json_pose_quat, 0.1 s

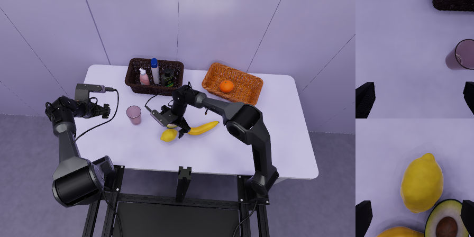R 223 48 91, -20 13 -97, 68 74 -4, 96. L 222 362 214, 49 -1 -87, -2 -100 0, 99. Camera -185 19 953, 47 1 -88, 7 -100 2
{"right": {"position": [0.223, 0.048, 0.091], "rotation": [0.117, -0.362, -0.924, -0.023], "gripper": 0.096}, "left": {"position": [0.222, 0.362, 0.214], "rotation": [0.004, 0.968, -0.008, 0.251], "gripper": 0.099}}

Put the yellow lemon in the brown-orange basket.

{"right": {"position": [0.213, 0.061, 0.053], "rotation": [0.117, -0.372, -0.921, -0.029]}, "left": {"gripper": 0.100}}
